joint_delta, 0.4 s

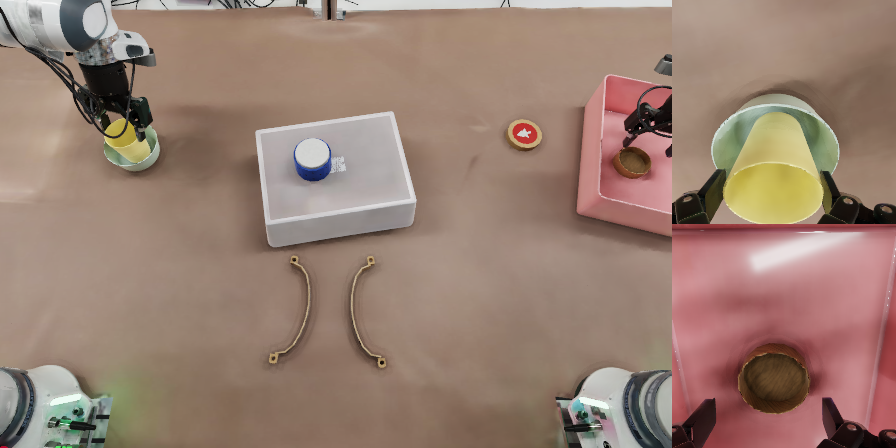R joints -23 25 5 -116 -4 130 1, 518 -687 64, -20 6 -98, -25 -97 -1, 84. L joints -26 35 19 -100 -10 111 12, 546 453 79, -36 10 -93, -25 -97 0, 75. Camera 19 -15 867, 37 1 -93, 0 -100 0

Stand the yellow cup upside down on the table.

R467446540522598386422501 L499494501500502494499499
